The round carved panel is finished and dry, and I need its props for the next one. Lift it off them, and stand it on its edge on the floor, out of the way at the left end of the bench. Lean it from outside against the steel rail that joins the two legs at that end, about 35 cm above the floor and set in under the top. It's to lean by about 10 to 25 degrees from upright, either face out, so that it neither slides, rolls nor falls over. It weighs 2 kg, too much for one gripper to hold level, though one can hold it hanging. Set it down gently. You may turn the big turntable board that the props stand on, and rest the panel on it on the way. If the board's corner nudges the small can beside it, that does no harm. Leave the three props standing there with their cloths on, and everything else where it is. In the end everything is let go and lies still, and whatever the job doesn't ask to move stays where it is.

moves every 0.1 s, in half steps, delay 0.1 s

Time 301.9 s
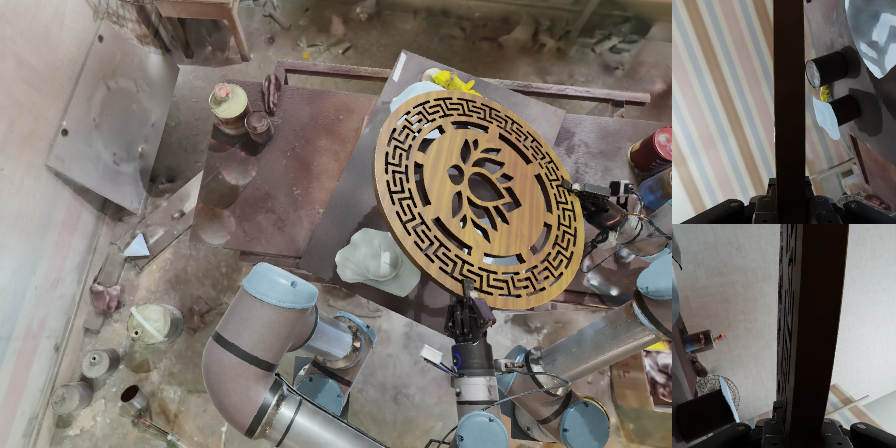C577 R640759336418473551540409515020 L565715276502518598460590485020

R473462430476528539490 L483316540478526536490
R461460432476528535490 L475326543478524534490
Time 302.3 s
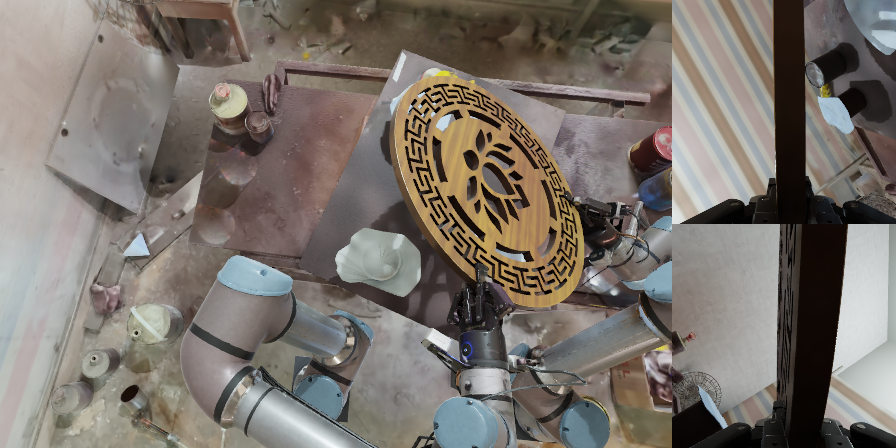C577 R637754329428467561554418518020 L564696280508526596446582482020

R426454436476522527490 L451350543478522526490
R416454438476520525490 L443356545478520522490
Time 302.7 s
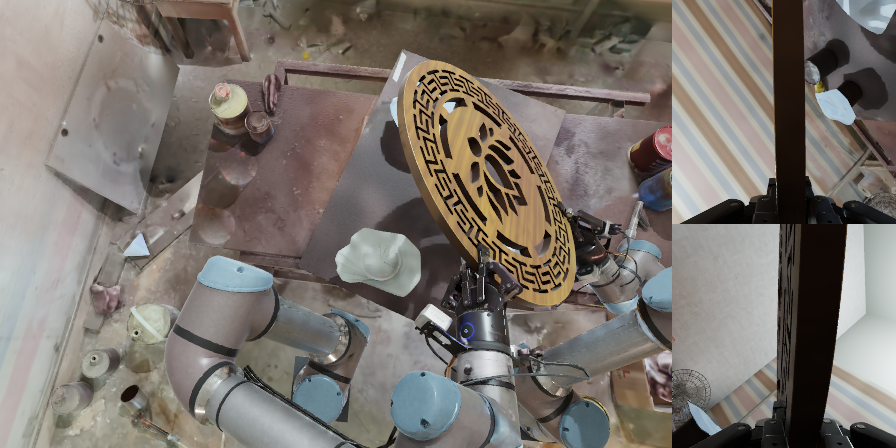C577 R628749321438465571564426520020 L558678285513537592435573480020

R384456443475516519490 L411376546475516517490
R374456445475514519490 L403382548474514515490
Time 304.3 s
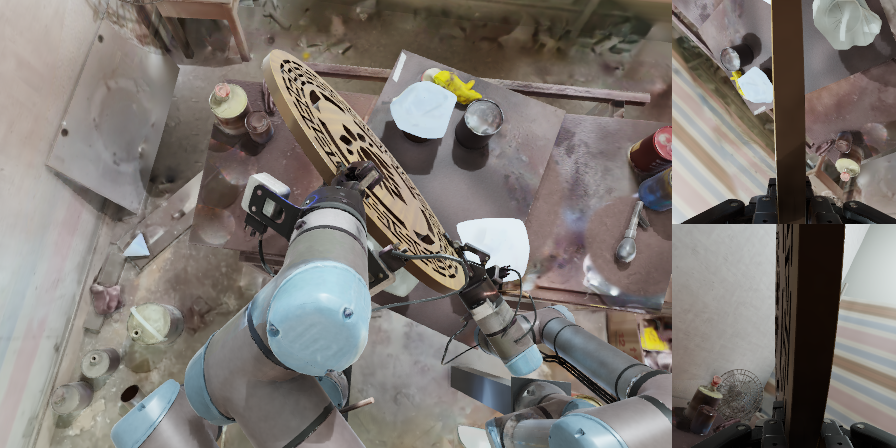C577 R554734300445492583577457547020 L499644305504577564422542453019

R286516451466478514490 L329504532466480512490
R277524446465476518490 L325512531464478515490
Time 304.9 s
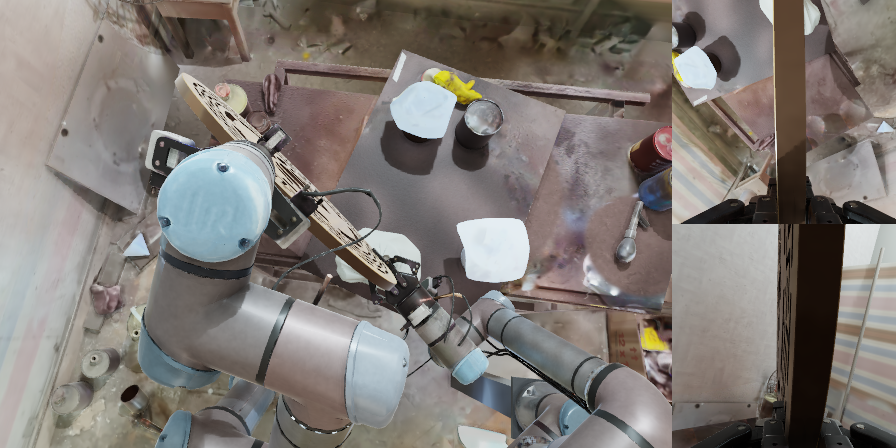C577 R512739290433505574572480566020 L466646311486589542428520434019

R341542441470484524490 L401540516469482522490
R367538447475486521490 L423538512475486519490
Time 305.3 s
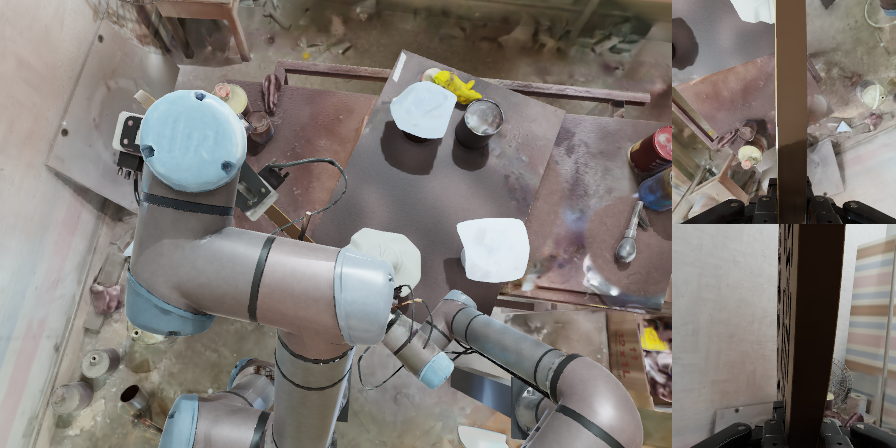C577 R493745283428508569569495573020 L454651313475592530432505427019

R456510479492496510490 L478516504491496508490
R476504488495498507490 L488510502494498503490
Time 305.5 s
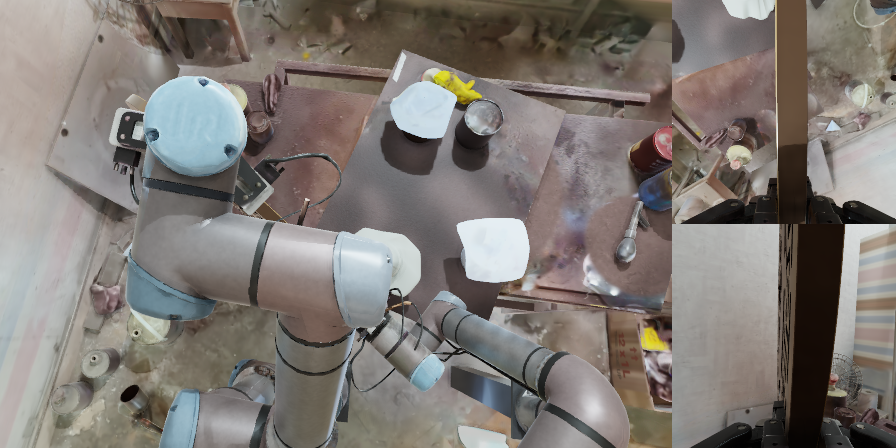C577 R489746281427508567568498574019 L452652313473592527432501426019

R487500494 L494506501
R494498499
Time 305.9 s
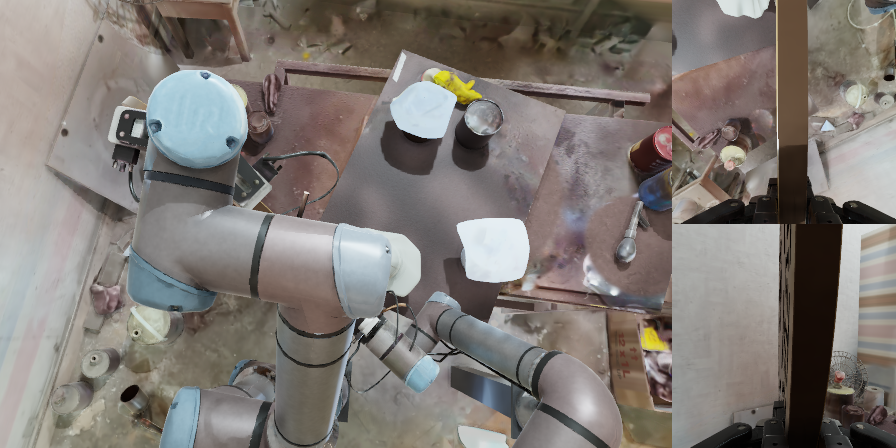C577 R488747280426508567567500574019 L451653313472592526433500426019

R500496502
R500494502
R500494502
R500494502
R500494502
R500494502
R500494502
R502494500502500502540
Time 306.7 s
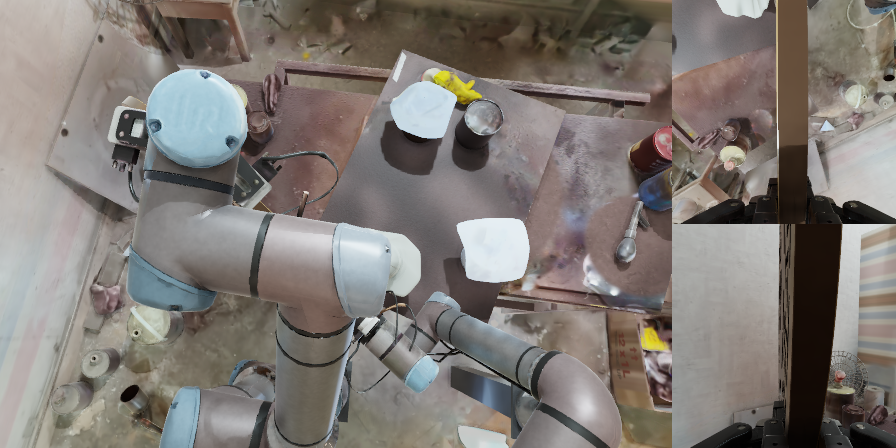C577 R488747280426508567567500574019 L451653313472592525433500426019

R502494500502500502540
R513494494502500502540 L496500503
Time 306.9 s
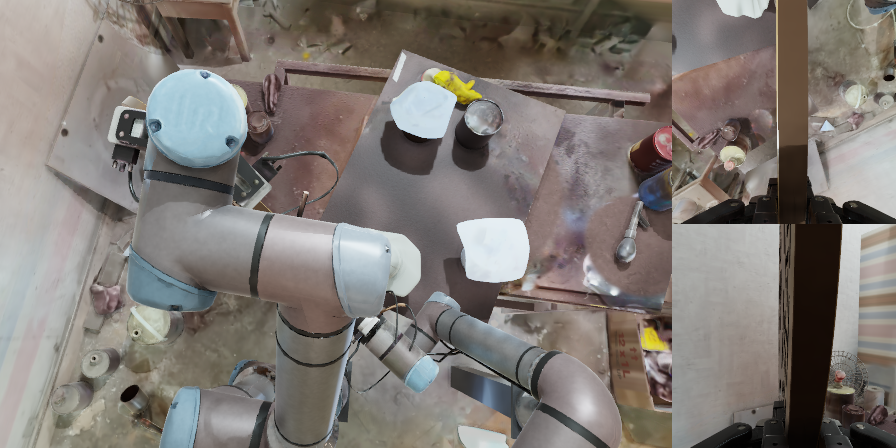C577 R488747280426508567567500574019 L451653313472592525433500426019

R522492488502500502540 L491502504
R544496474500500500540 L471502509
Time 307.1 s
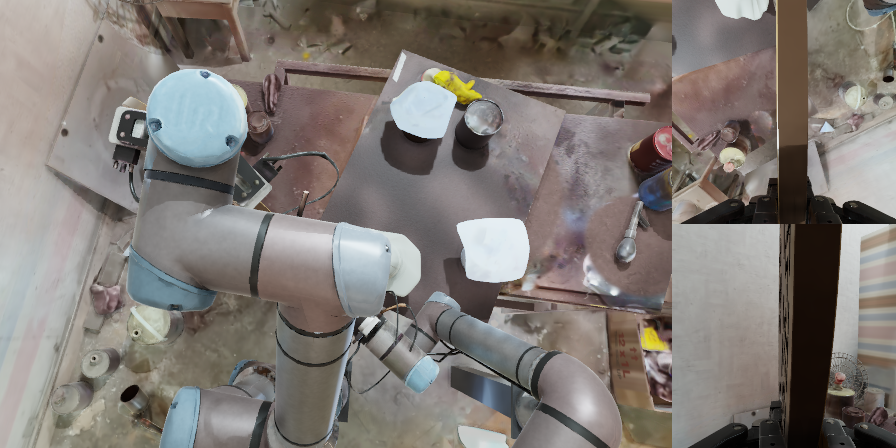C577 R488746280426507567567500574032 L452653313472593525432499426019

R564498462500500500537 L453502512502498500490
R579498451500500500523 L430506519504496499490
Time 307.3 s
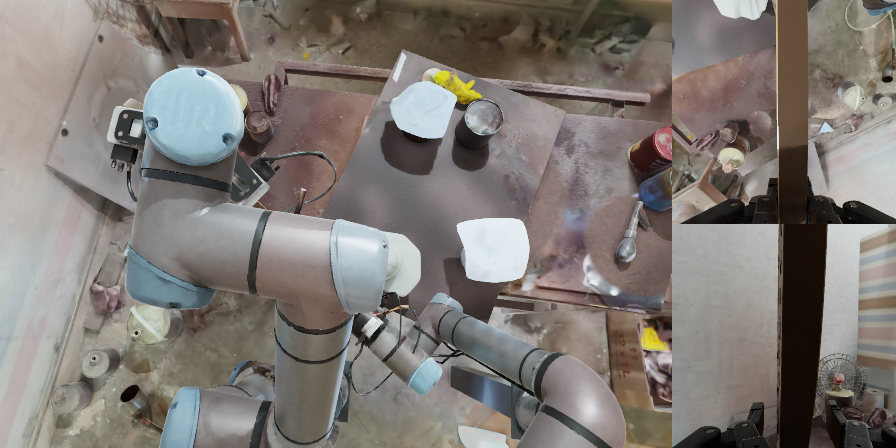C577 R491746278426507567567500574059 L450654313472593524432499426019

R588496446500500500517 L410510522
R581498451500500500514 L383516527504494501490
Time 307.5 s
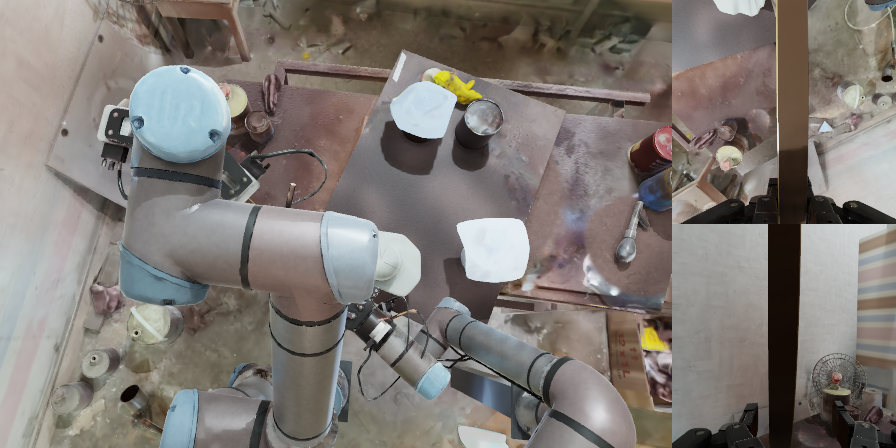C577 R494745276426507567567500574067 L447654314472593524433499426019

R572498457500500500505 L363520530502494502490
R550500471 L336528535502494502490
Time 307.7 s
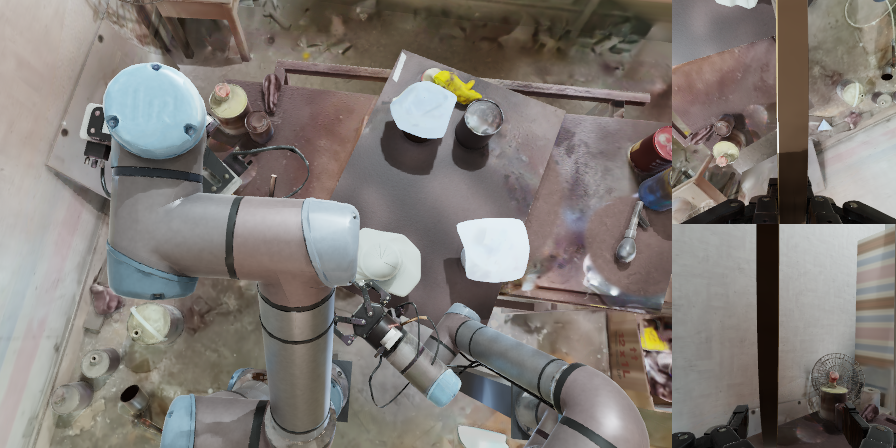C577 R501745272426507567567500574076 L438655316472593524434499425019

R531500482 L314532539502494502490
R519502491 L294542543504494501490
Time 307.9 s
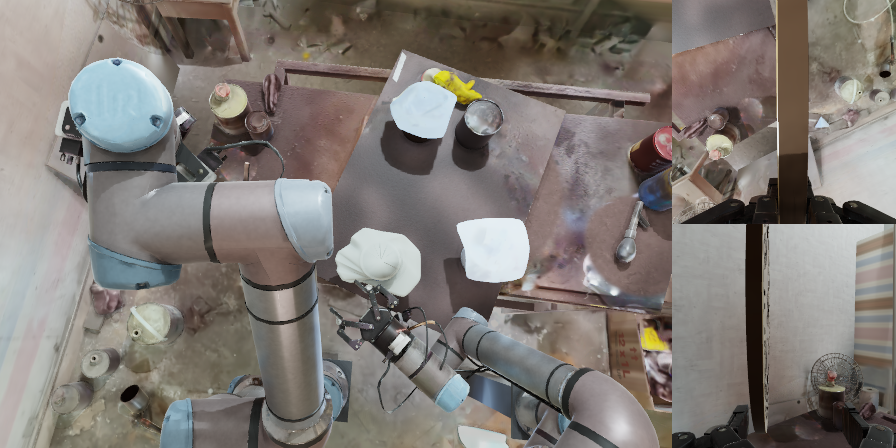C577 R503745270426507567567500574076 L429657318471593524435499424019

R509502494 L278550544505496503490
R506502497 L270560543507498503490
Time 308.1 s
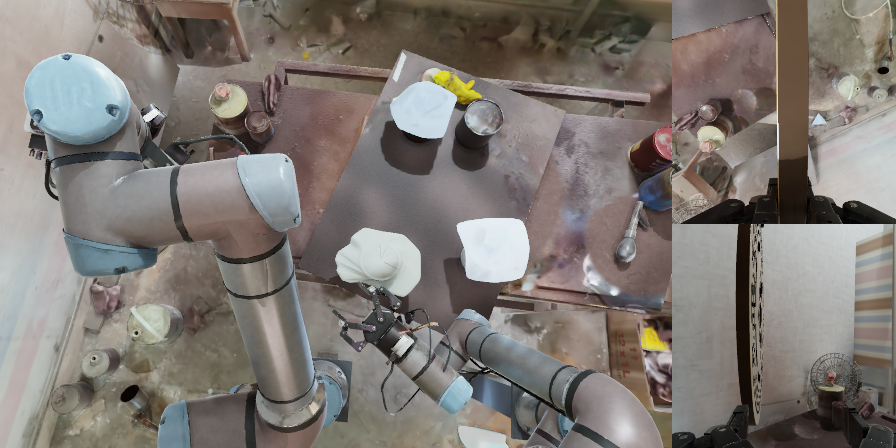C577 R504745270426507567567500574076 L420660320471593524435499424019

R504502497 L265568540505500505490
L265580538507504505490
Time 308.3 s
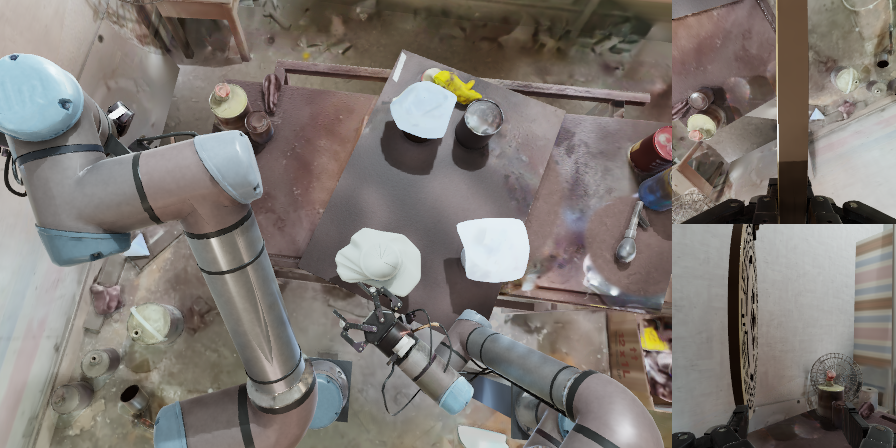C577 R504745270426507567567500574076 L403664323470592524436500423019

L268590533507506507490
L276606530507512507490
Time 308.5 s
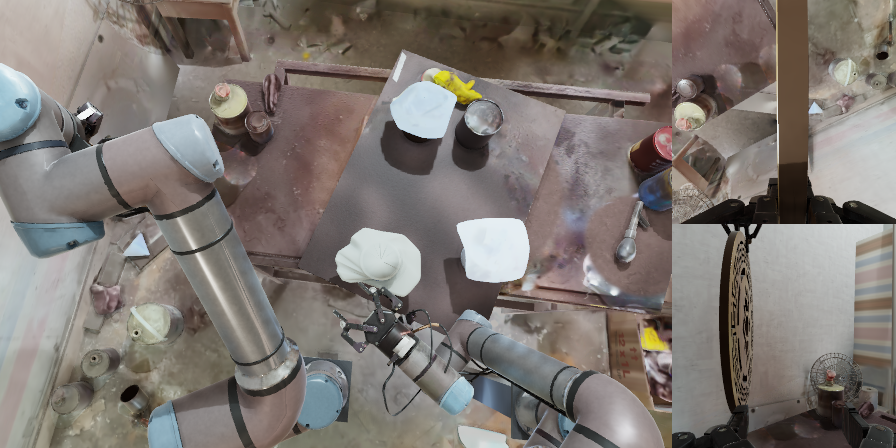C577 R505745270426507567567500574076 L392668325470592525435500424019

L281618525510516508490
L298638518510522510490
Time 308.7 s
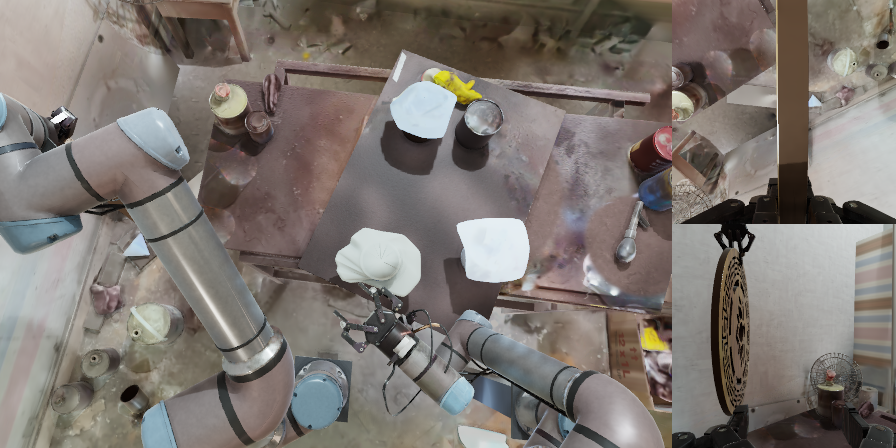C577 R505745269426507567567500574076 L379675327470592526434500425019

L311654513512526512490
L338674504514534512490
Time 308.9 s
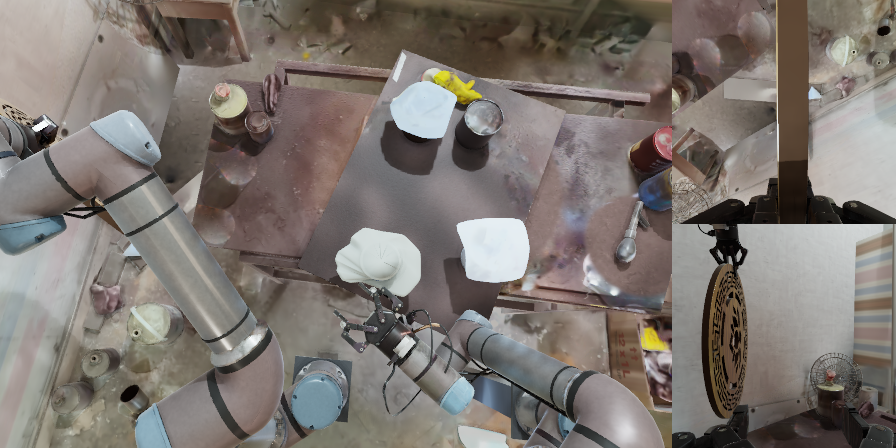C577 R505745269426507567567500574076 L363685329469590530430500429019

L361688496517540513490
L396704488519546513490
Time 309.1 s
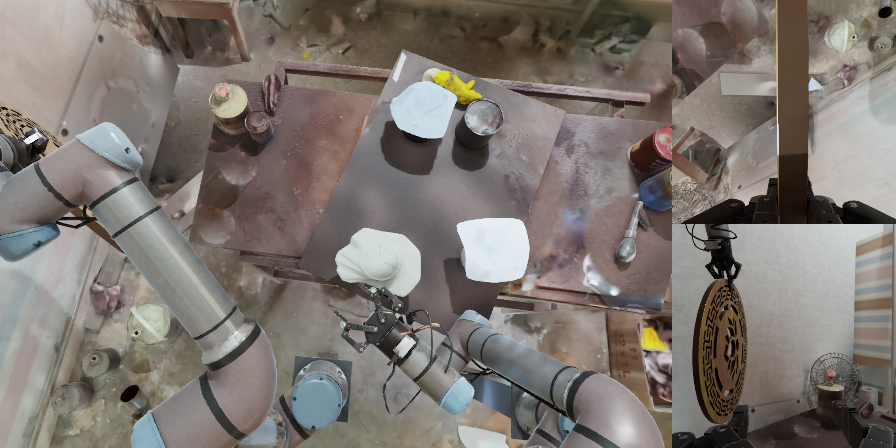C577 R505745269426507567567500574076 L354697329470589534425500434019

L424714481519550513490
L459722475521552513490
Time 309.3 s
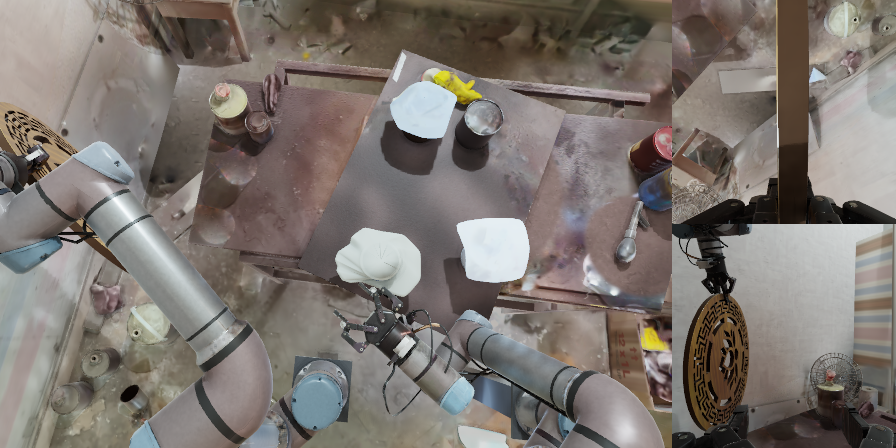C577 R505745269426507567567500574076 L348710329472587540418501442019

L485722470522554512490
L510722466522556512490
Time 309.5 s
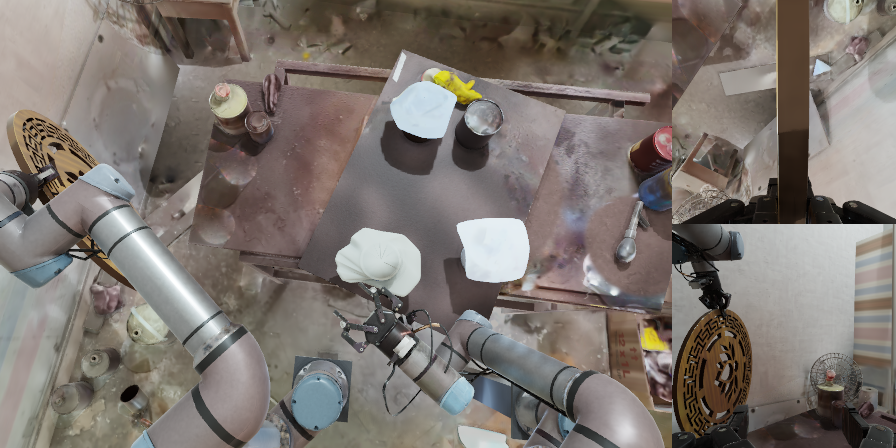C577 R505745270426507567567500574076 L345724327475585546413501452019

L528724465522556512490
L545722466522556510490
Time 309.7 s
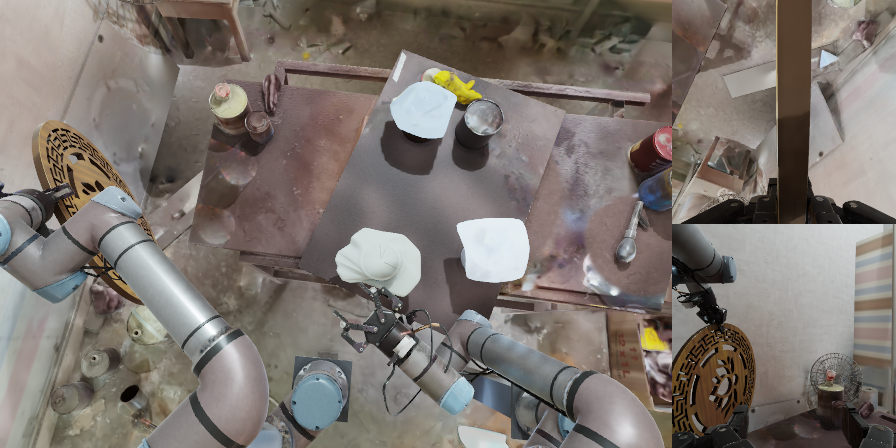C577 R505745270426507567567500574076 L346735326478583551409501460019

L555726466522554508490
L563726468521552506490
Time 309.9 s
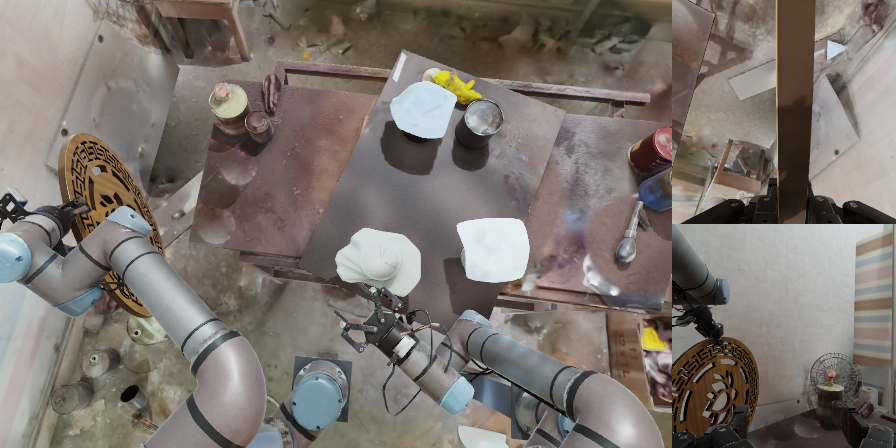C577 R505745270426507567567500574076 L348749324483581557404501471019

L568724470521550504490
L572724473521548504490
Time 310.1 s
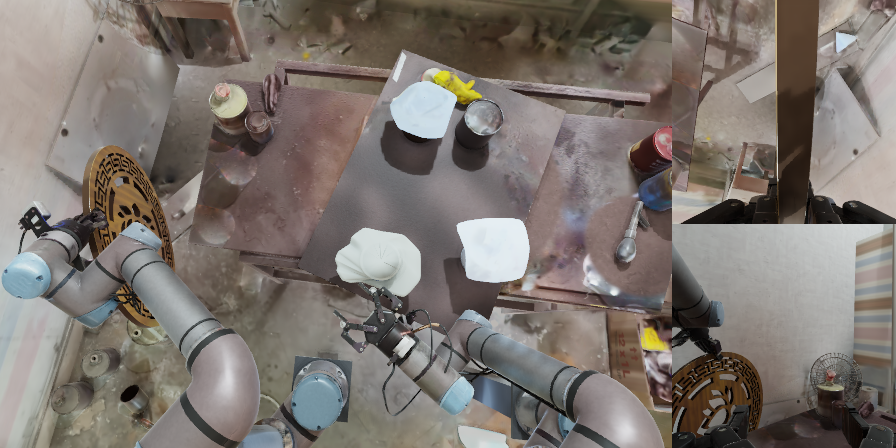C577 R505745270426507567567500574076 L353767321491578562401501484019

L575724476521546502490
L574726483519544503490
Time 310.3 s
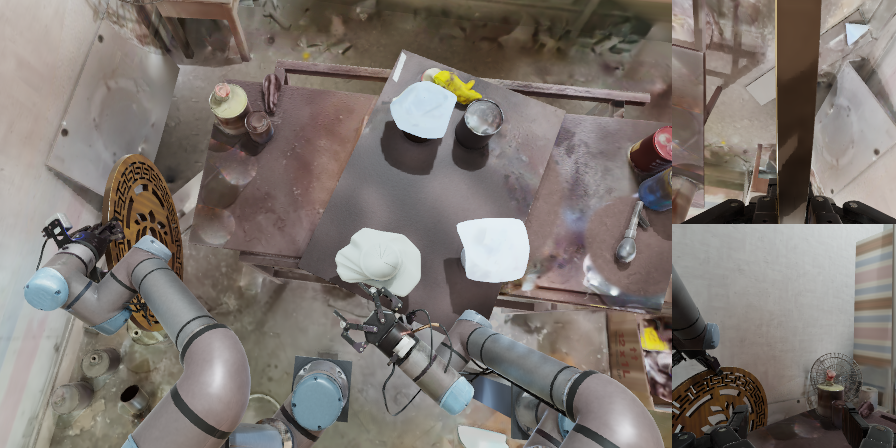C577 R505745270426507567567500574076 L356778320496576565400501492019

L571726487516542501490
L564728495516538501490
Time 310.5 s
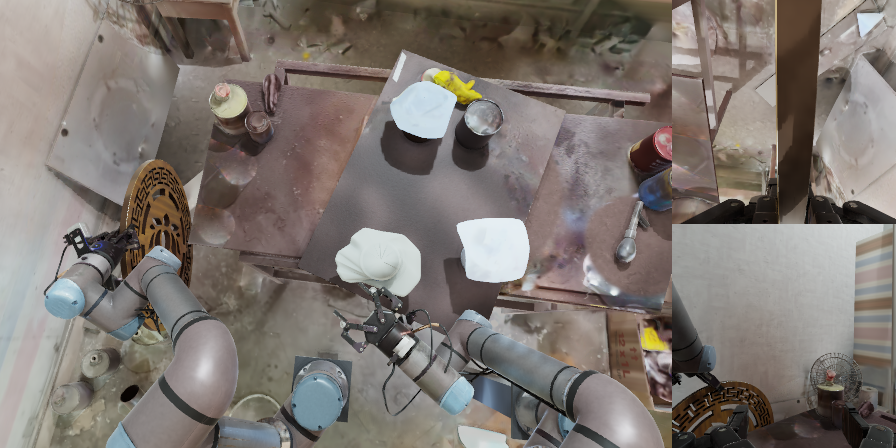C577 R505745270426507567567500574076 L362796319503573568400501503019

L559730500514536501490
L546726508513530502490
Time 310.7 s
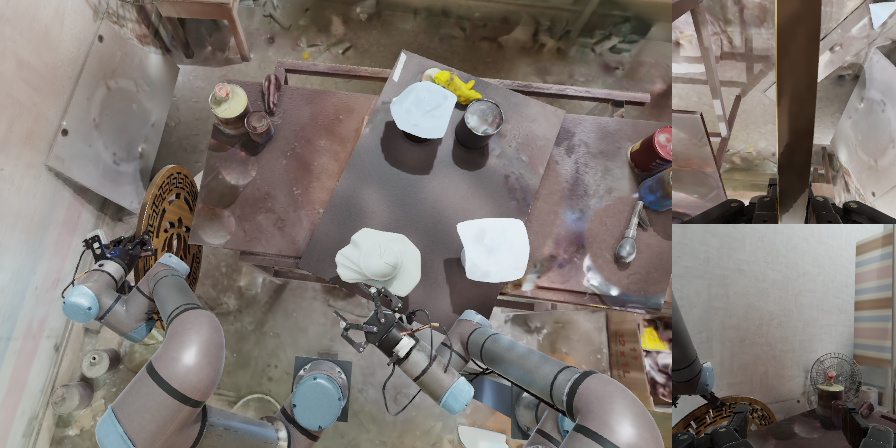C577 R505745270426507567567500574076 L365806318508572569400501510019

L537720514512526500490
L522700519510520500490
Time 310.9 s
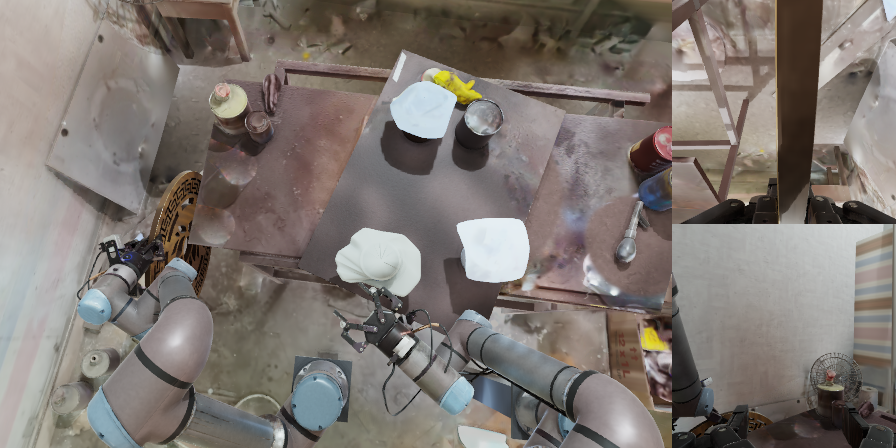C577 R505745270426507567567500574076 L368821319513570570401501516019

L510680525508514501490
L501648526506510501490
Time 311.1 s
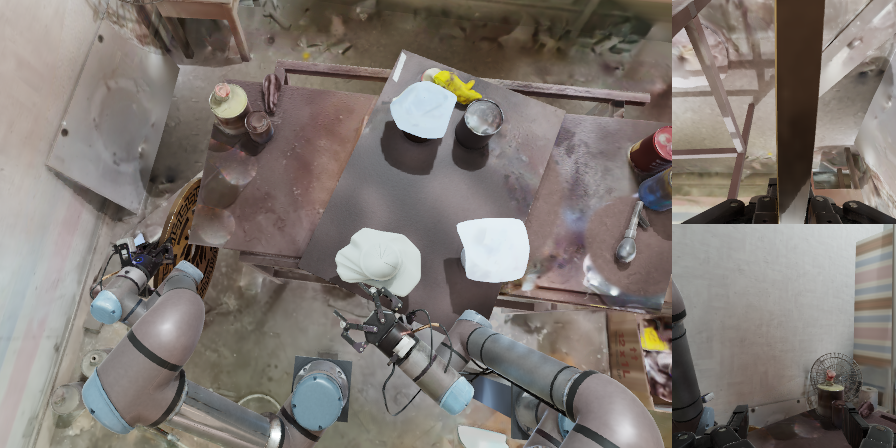C577 R505745270426507567567500574076 L370837320517569571402502522019

L495622527504506501490
L492588524504504501490
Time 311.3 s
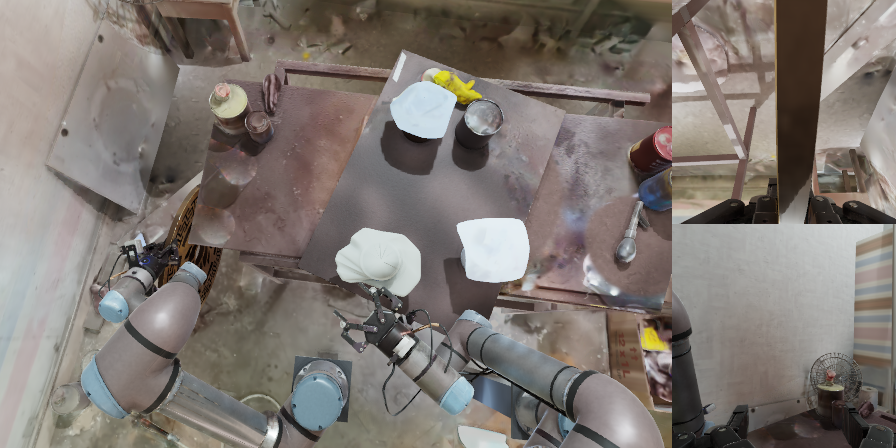C577 R505745270426507567567500574076 L370844321518568571403502523019

L491562520
L493536516
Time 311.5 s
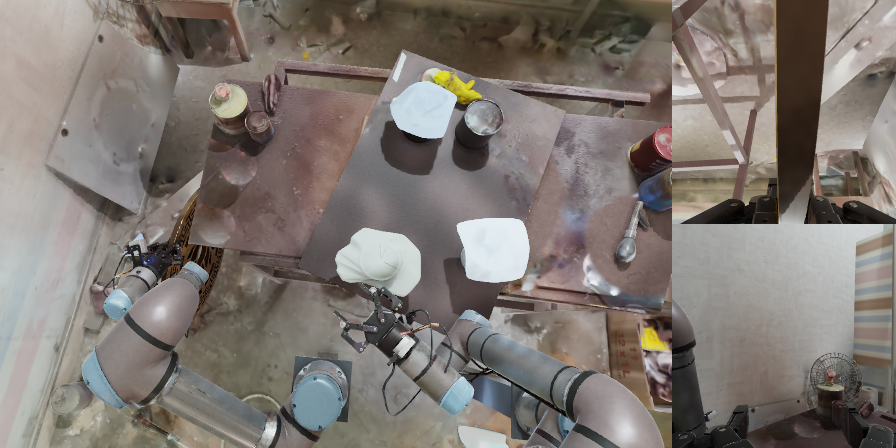C577 R505745270426507567567500574076 L369852322519568571403502524019

L494518511
L495506509
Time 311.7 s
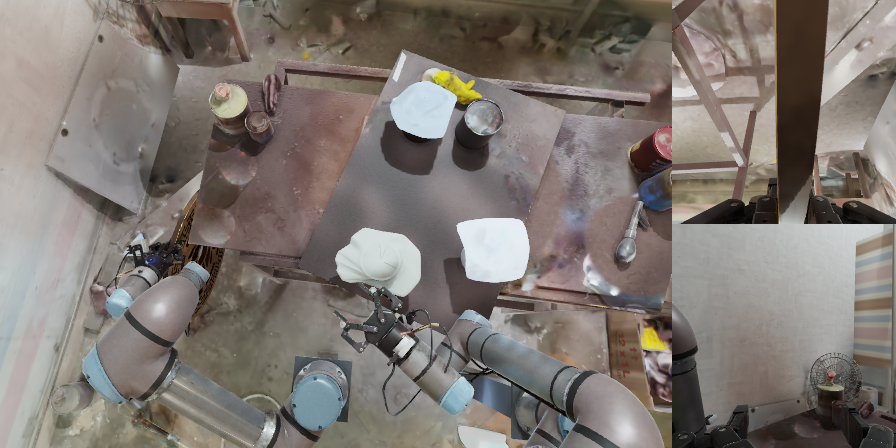C577 R505745270426507567567500574076 L369854323519568571403502524019

L497498507
L499494504
